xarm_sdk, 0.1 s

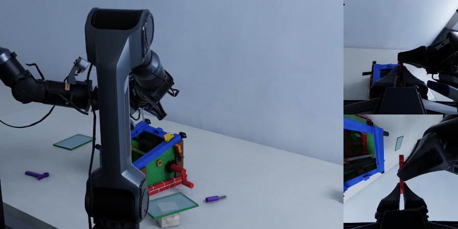R 335 -18 223, 53 78 -33, -35 56 75, 7. L 305 0 207, 77 -61 -21, -52 -78 34, 14. Camera -577 -894 577, 73 61 -31, 64 -77 0
right.set_servo_cartesian([335.2, -18.3, 223.4, 114.0, 34.7, 160.3])
right.set_gripper_position(63)
left.set_servo_cartesian([304.7, 0.4, 207.3, 121.4, -66.5, 22.5])
left.set_gripper_position(123)

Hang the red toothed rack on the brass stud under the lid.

right.set_servo_cartesian([335.2, -18.3, 223.4, 114.1, 34.7, 160.3])
right.set_gripper_position(0)
left.set_servo_cartesian([304.7, 0.4, 207.4, 121.3, -66.5, 22.6])
left.set_gripper_position(231)
